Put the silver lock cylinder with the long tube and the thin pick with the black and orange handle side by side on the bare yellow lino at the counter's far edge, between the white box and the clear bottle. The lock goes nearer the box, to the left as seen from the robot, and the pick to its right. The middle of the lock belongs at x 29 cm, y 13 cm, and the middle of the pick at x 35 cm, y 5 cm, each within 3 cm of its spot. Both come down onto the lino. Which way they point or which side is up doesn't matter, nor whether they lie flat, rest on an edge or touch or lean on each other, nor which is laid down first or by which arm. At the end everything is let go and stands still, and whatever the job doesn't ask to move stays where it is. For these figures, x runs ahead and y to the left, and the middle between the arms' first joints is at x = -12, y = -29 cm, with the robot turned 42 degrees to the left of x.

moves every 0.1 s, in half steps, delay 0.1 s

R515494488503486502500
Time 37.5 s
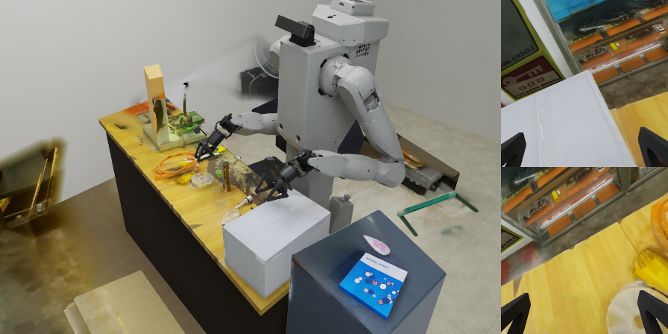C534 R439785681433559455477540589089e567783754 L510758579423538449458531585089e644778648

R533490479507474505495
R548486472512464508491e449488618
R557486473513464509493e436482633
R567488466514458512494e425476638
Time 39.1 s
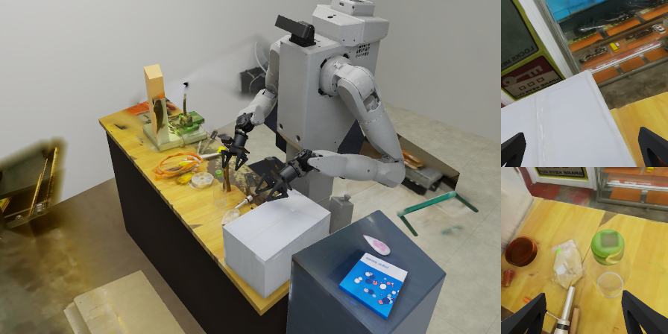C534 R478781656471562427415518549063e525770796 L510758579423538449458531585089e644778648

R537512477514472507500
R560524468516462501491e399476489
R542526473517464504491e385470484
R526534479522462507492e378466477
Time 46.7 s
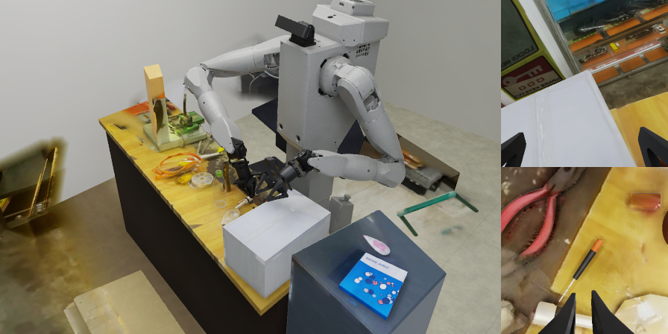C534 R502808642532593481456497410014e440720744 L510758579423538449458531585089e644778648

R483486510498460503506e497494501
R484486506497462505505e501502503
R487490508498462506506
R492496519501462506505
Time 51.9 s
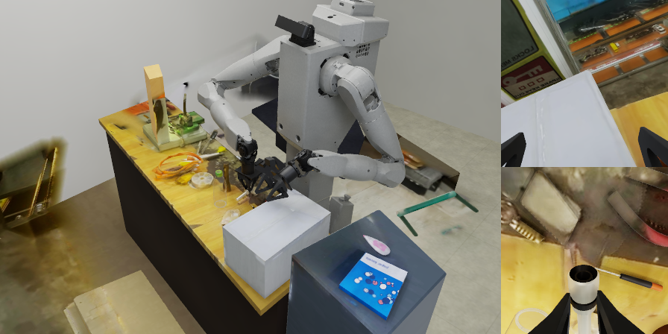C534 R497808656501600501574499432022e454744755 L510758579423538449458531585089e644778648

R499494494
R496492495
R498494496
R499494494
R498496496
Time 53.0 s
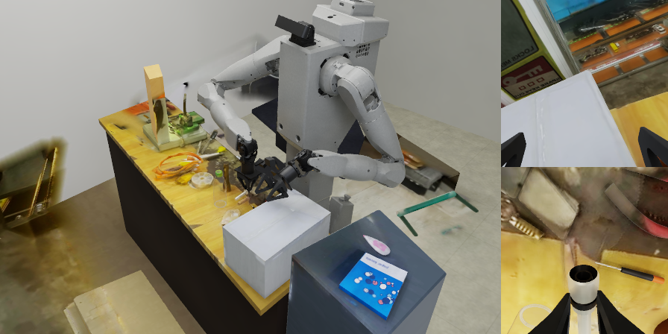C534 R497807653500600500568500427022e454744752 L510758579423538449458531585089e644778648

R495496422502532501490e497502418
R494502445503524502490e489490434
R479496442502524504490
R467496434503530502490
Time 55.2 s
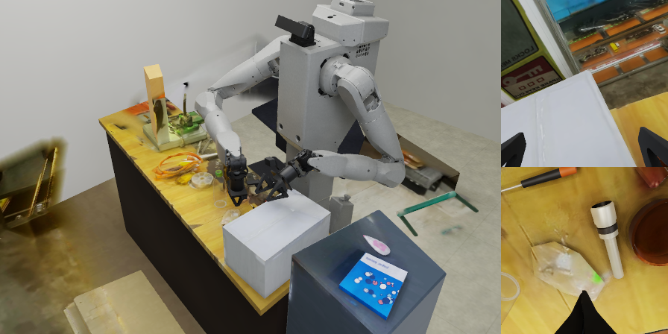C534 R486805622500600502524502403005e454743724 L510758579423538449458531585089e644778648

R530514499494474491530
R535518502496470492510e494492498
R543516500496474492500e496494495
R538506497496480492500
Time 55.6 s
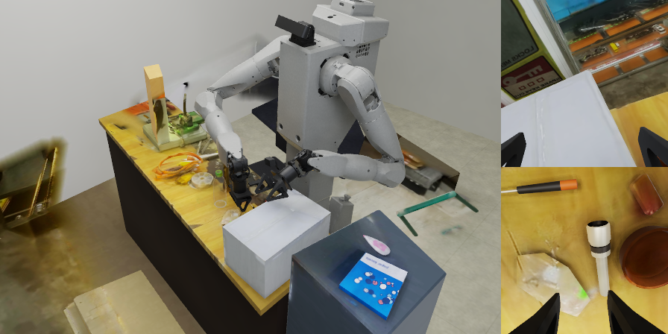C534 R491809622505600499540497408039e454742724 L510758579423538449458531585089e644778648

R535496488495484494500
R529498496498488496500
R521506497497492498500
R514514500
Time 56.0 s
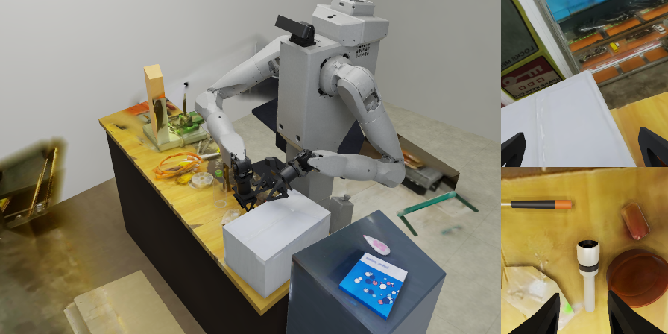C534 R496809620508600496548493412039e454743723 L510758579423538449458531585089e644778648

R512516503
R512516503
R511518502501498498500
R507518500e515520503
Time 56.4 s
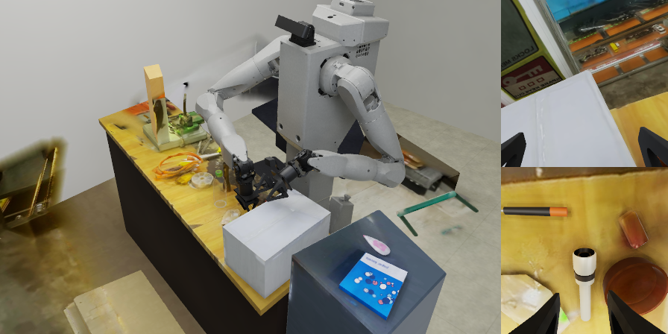C534 R498811620509600496549492413039e455744723 L510758579423538449458531585089e644778648

R507512500e514520505
R508508503
R505504503
hold
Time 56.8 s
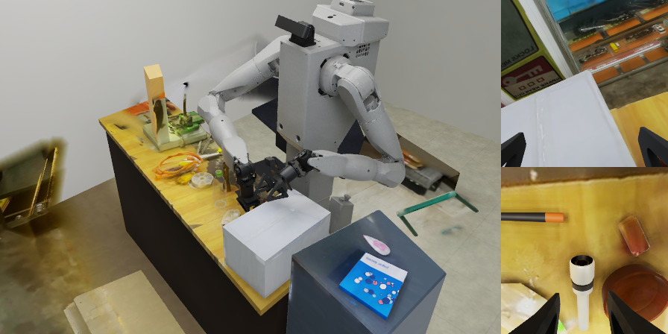C534 R499813620509599496549492413039e457746723 L510758579423538449458531585089e644778648

hold
R504516505500496500500
R508532506
R511542505500496500500
R514546507
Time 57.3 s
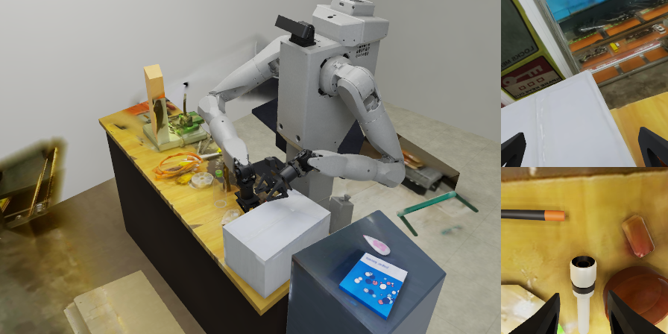C534 R499816620509600496551492414039e457747723 L510758579423538449458531585089e644778648

R512536503e521526505
R506526499e520524506
R507516500
R505510503
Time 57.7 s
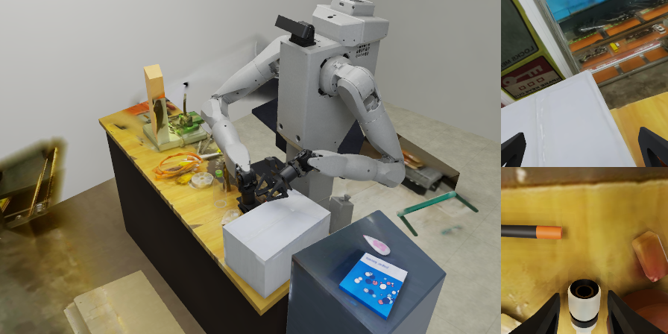C534 R501823621509599496552492415039e460751724 L510758579423538449458531585089e644778648

R500504500498500499460
R498502499498500499460
R500500500500500500476
R500500500500500500475
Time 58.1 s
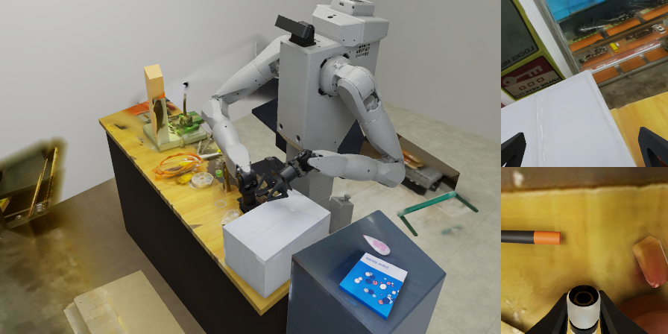C534 R501823620510599496552491415025e461751724 L510758579423538449458531585089e644778648

R500502500500500500475
R499478502
R498452499
R501428498
R498414492
R499444494
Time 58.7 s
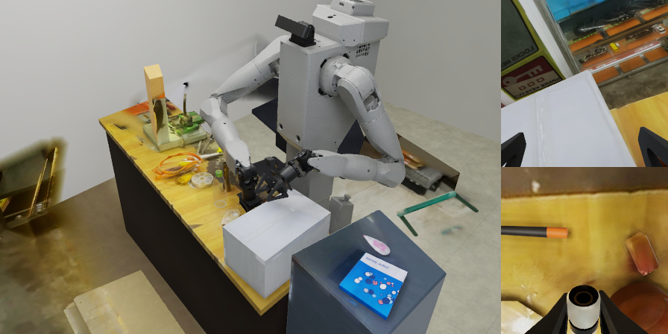C534 R501815621510599497552492415025e459750724 L510758579423538449458531585089e644778648

R501478498
R503498502
R507502505
R505498503
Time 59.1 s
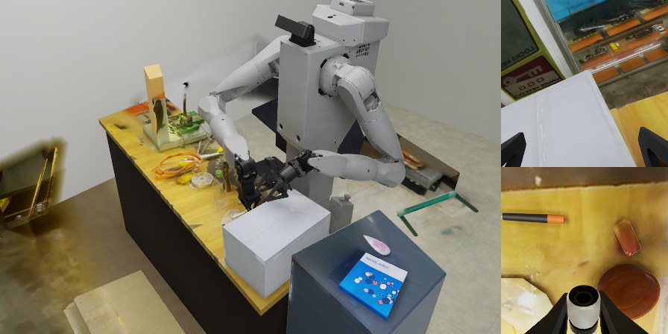C534 R500810620509599496552491415025e457747724 L510758579423538449458531585089e644778648

R504496501
R504498501
hold
hold
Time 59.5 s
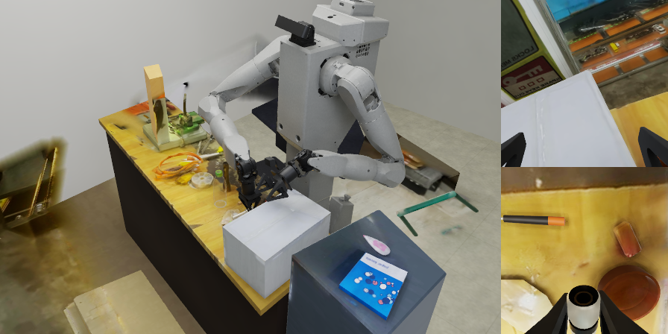C534 R501810620509599496552491415025e457747724 L510758579423538449458531585089e644778648

R475498488501514498490
R448496477503528499490
R428496468502536501490
R424496463502534501490
R444498469502526501490
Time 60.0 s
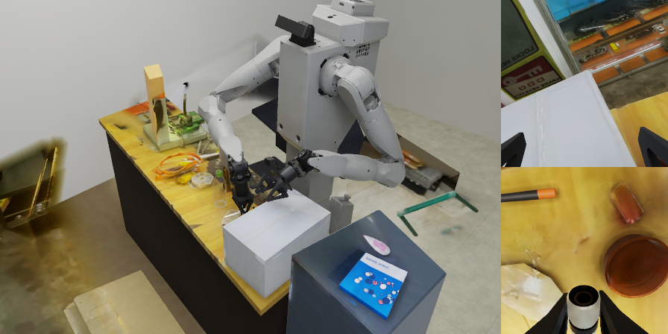C534 R492809617509599495535492407025e457747723 L510758579423538449458531585089e644778648

R447500468502528501490e494486477
R440502467503532499490e494484474
R444498472502524501490
R443500473503526502490
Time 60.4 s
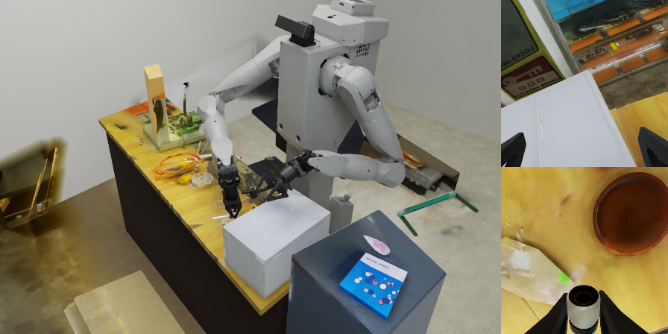C534 R481810611509600496516495401025e457746719 L510758579423538449458531585089e644778648

R442508475504534501490
R442518475506536502490
R447526481506534502490
R462542489507526500490
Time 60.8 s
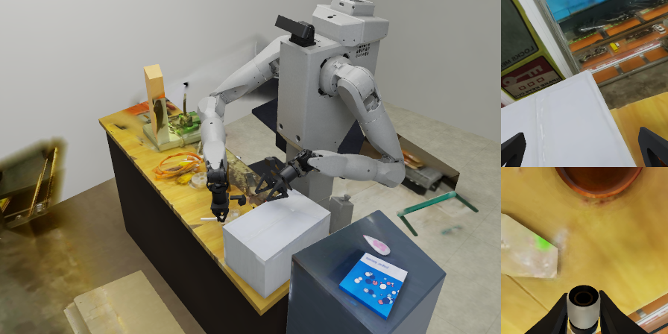C534 R470811606506600497493497400025e458745716 L510758579423538449458531585089e644778648

R473552494506522499490
R486552495503514499490
R496544499501506498490
R498528499e505502493
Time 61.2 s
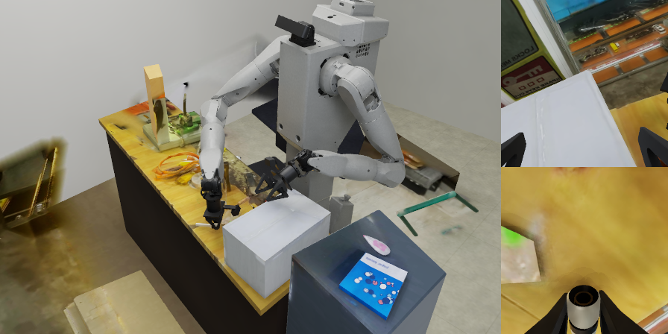C534 R465820605506600499480501402025e461748713 L510758579423538449458531585089e644778648

R498516499e499496494
R492502497500500500515
R492500497500500500515
R494500498500500500514
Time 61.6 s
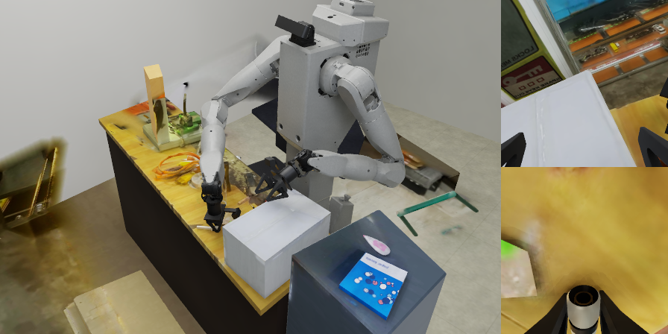C534 R466823606507600500480501402031e461748712 L510758579423538449458531585089e644778648

R497502498
R496502499
hold
hold
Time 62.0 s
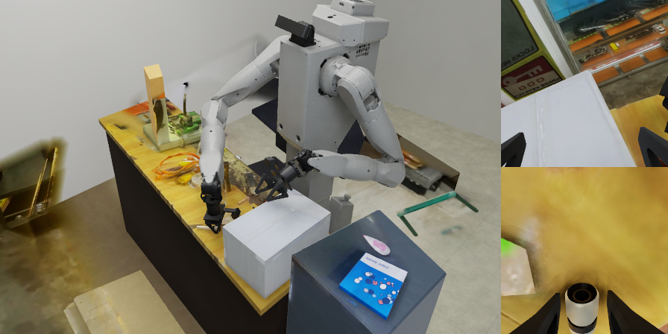C534 R465823606507600500480501402039e461748712 L510758579423538449458531585089e644778648

R498478499
R498456499
R499426497
R495408497
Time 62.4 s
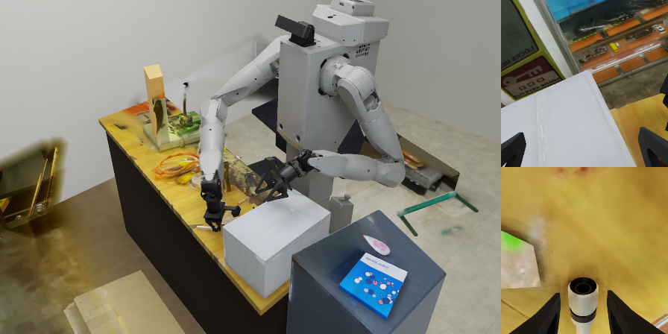C534 R466819606507600500481502402039e460746712 L510758579423538449458531585089e644778648

R495438497
R496476499
R502502504
R507510507
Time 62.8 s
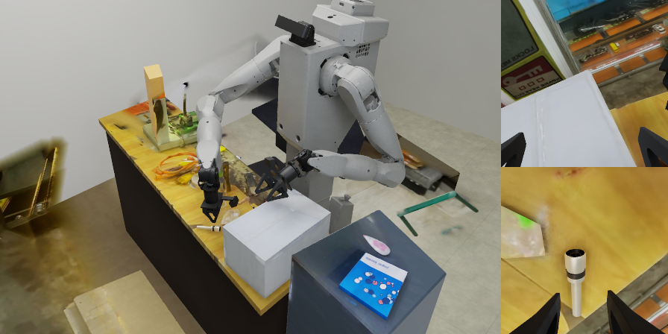C534 R464807604507600498480500402039e457742712 L510758579423538449458531585089e644778648

R505506506
R503500502
hold
hold
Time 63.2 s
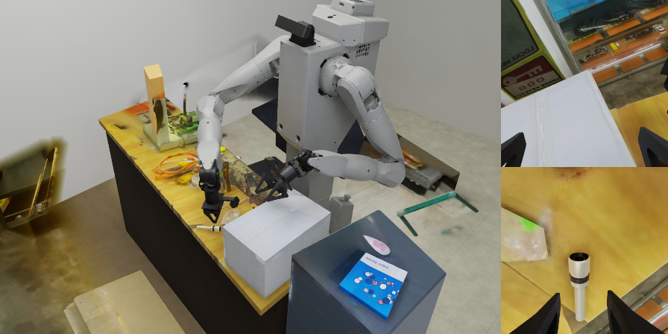C534 R464808605507600499480500402039e457743713 L510758579423538449458531585089e644778648

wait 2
R523502520495510504500
R546504539490520508500
R542508538494512505500
R541512540496512502500
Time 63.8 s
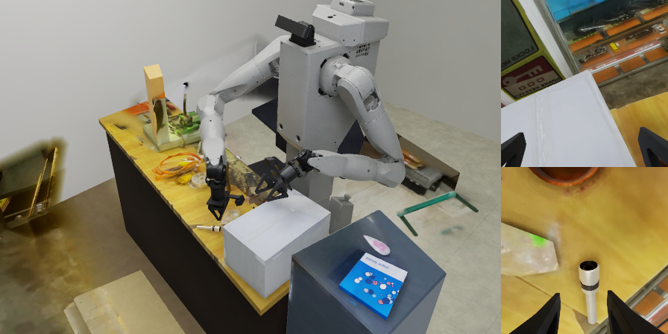C534 R470808609504600495472496404039e457745719 L510758579423538449458531585089e644778648

R545504538491518503500
R556498538489518502500
R555506547494520498495
R556508550497522493495
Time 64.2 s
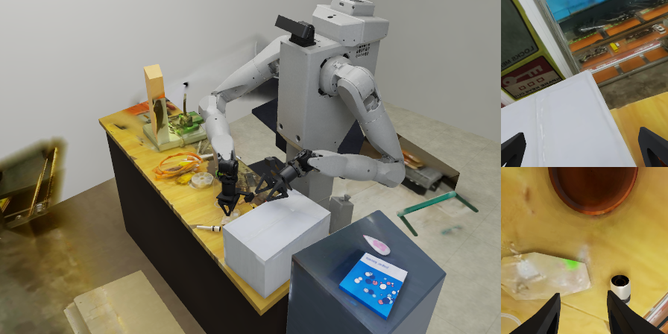C534 R479809616500599489460490409038e458749728 L510758579423538449458531585089e644778648

R553506546499520494500
R550504544500524493500
R552502545500528490500
R538500533500520493500e535536538
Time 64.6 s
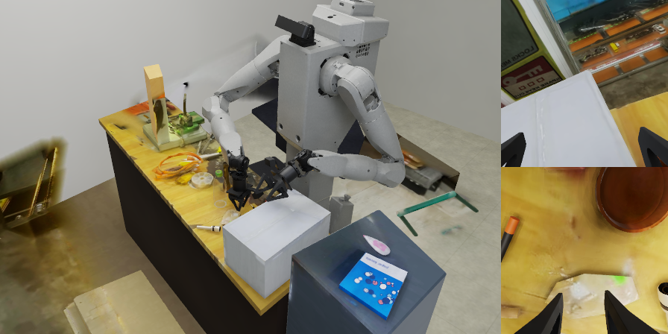C534 R490810625503599488445492417034e462754736 L510758579423538449458531585089e644778648

R532506531502514494495e538536533
R531506529500516493495
R540502534501520491500
R541504540501524491500e633594550
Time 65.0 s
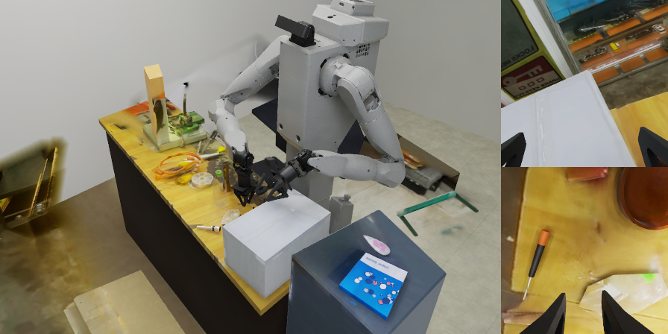C534 R495809631505599488435494424029e470762743 L510758579423538449458531585089e644778648

R542508534502518489500e611576537
R549506538501522488500e623574540
R546506539500522490500e631570538
R540506537500522490500e625562537
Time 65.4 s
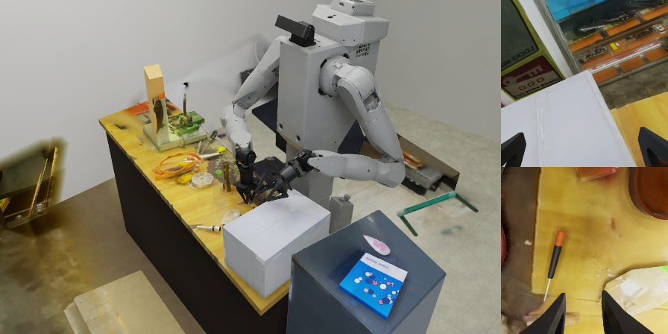C534 R498809635507599487428496431029e484772749 L510758579423538449458531585089e644778648

R536506532501518491500e606548529
R530514523500512493500e586536520
R525518512501506496500e560524512
R519518504
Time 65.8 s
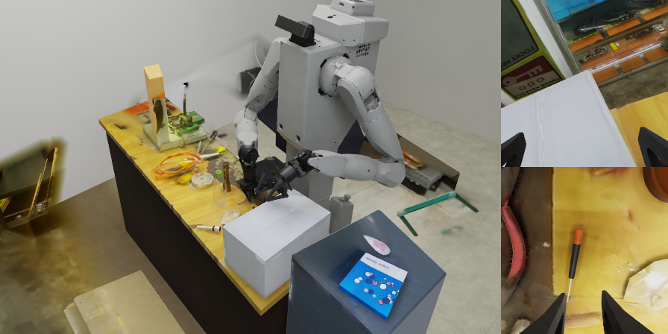C534 R503811640509599486421499439029e500779753 L510758579423538449458531585089e644778648

R507512497498502499500
R499512497
R500516500e540514498
R503514502e535512495
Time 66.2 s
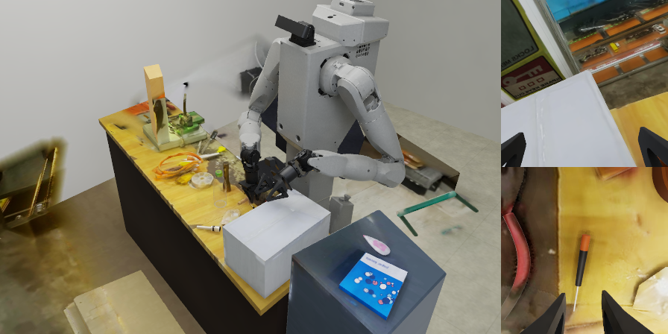C534 R504813640509598485420498440029e505781754 L510758579423538449458531585089e644778648

R510510500
R508504498
R497502498
R496502499
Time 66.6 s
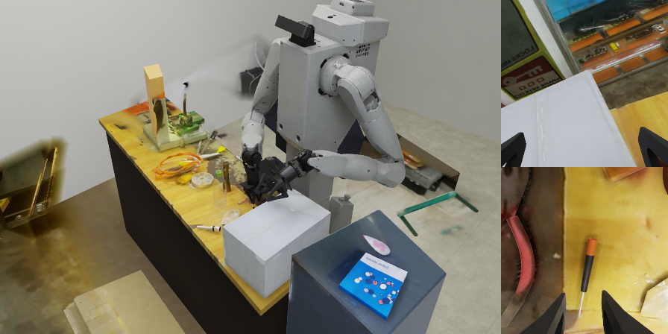C534 R505814640510598485420499440029e509782754 L510758579423538449458531585089e644778648

R496502499
hold
hold
hold
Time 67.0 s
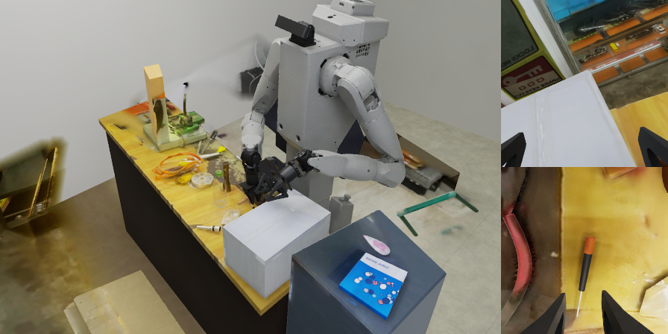C534 R505815640509599486420499440029e509782753 L510758579423538449458531585089e644778648

hold
R502516497503504502500
R505532493505506503500
R505526493504506501500
R509520494504504501500e552514484
R506520495503504502500e563518482
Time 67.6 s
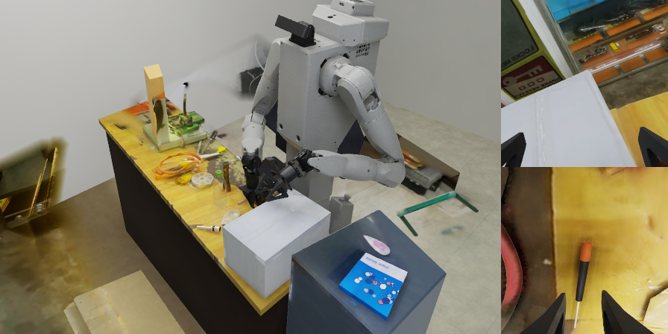C534 R504819639507599488419499442029e511783752 L510758579423538449458531585089e644778648

R519526494503504499500
R526522498
R504516501502504501500e550510491
R496512499e561512486
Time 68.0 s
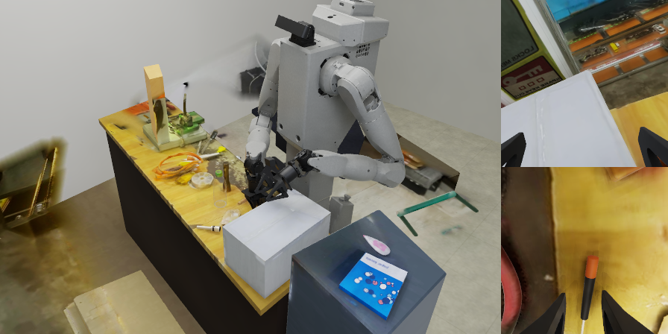C534 R505822639506599490417500444029e519785749 L510758579423538449458531585089e644778648

R514514497501504498500
R527518499
R511516502503502499500e553506486
R499508502e548506487
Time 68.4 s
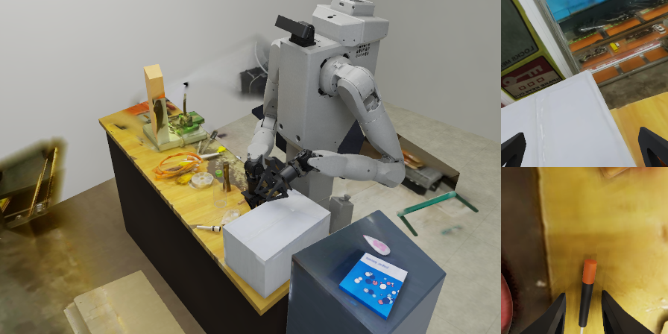C534 R505824638505599491416499445029e527787747 L510758579423538449458531585089e644778648

R513510499
R522508500
R512508503
R512508503
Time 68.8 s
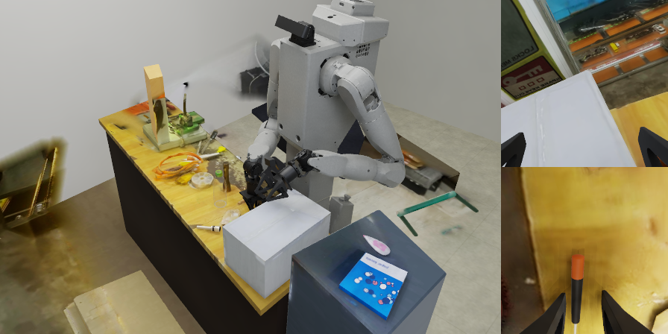C534 R504824638503599490415498447029e532787745 L510758579423538449458531585089e644778648

R511508502
R509506504
R509506504
R509506504
R511506502
R509506504
R509506504
R509506504
R511498505
R511488505
R509490504e526502494
R503494502e527502492
R502498497
R502504497
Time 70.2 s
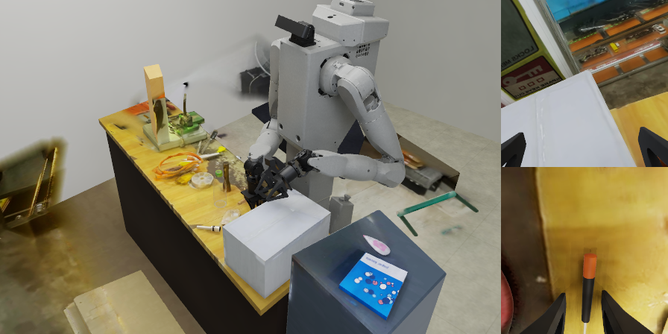C534 R506824639505600492415500447029e536787745 L510758579423538449458531585089e644778648

R494504498e543500483
R494508498e555500479
R501508498
R501506498
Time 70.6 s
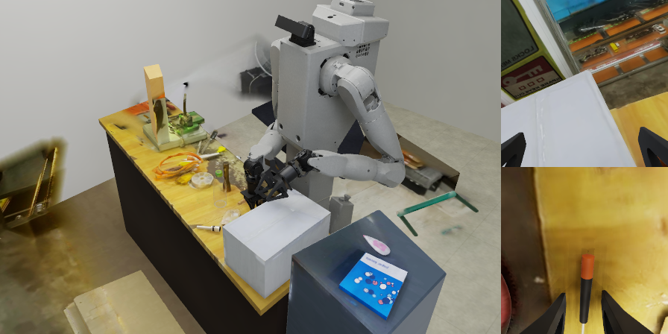C534 R505824639505599491416500446029e541788743 L510758579423538449458531585089e644778648

R500506500
R500506500
R500506500
R500506500
R500506500
R500506500
R500506500
R500506500
R500506500
R500506500
R500506500
R500506500502500501470
R500506500502500501470
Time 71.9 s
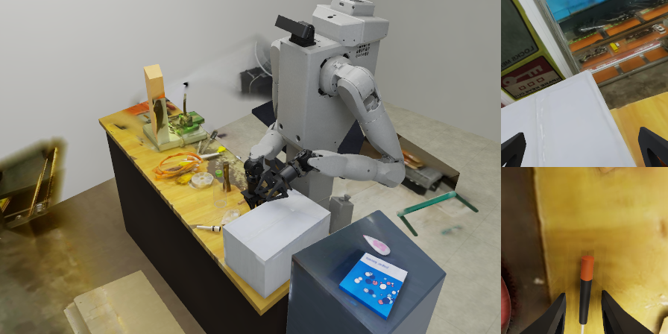C534 R506824639506599491416500446022e542788742 L510758579423538449458531585089e644778648

R494504498499500504485
R491504499498502506492
R491502499499502504492
R491504499499500504492
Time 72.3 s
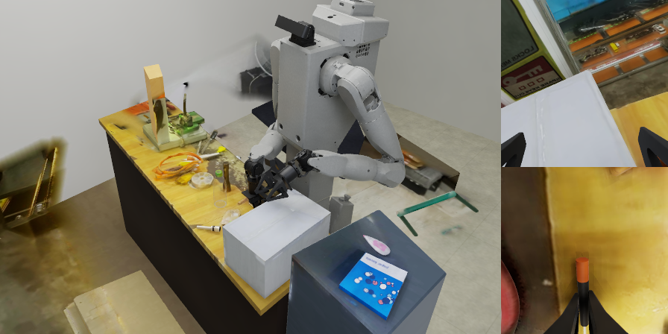C534 R507824639507599492416502446008e542787742 L510758579423538449458531585089e644778648

R491502499
R491502499
R491504499
R491504499
R491502499
R491502499
R491504499
R491502499
R491502499
R489502498
R491502499
R491504499
R491504499
R496500502499500502492
R501496503498498499492
R499490504
R498484503496500499492
R496468502491502496492e519500504
R492452502487504494492
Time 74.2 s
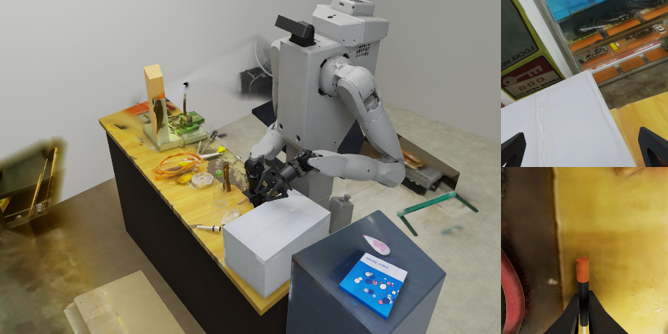C534 R508824640509599491417502445008e542787743 L510758579423538449458531585089e644778648

R485438494485506494492
R485432490485504494492
R486452493489504498492
R474476502e444500518
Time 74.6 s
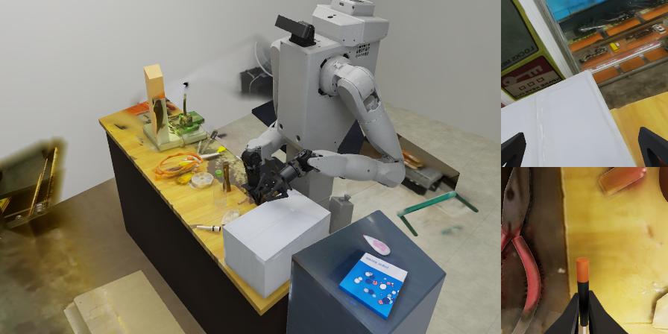C534 R508814639515597482416503447008e542787745 L510758579423538449458531585089e644778648

R476490503498502506492
R494492498
R498490496
R495490497
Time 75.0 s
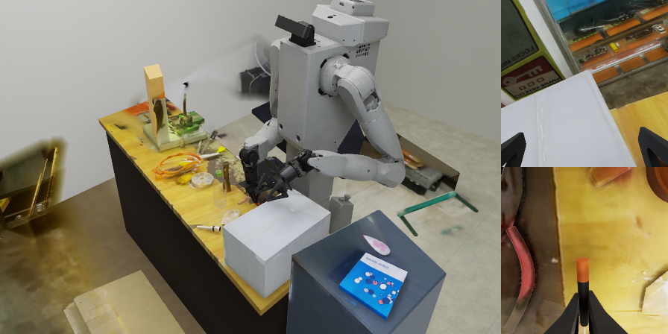C534 R505813639514597481415502447008e536787747 L510758579423538449458531585089e644778648

R494492498
R496494499
R497496498
hold
